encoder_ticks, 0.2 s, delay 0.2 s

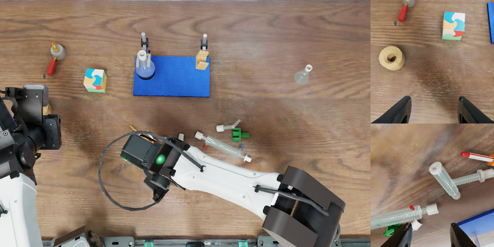R joints 62 109 75 -53 24 -77, 229 33 89, 38 -15 -91, 64 76 14, 34. L joints 24 63 49 -39 16 20, 284 333 196, 64 1 -77, 0 -100 -1, 41. Camera 31 33 906, 32 -1 -95, -1 -100 1
2758,3284,2905,1442,2316,1169,34,2325,2760,2603,1603,2229,2279,41

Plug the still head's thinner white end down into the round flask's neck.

2794,3365,2985,1386,2378,966,32,2325,2761,2603,1602,2229,2279,41
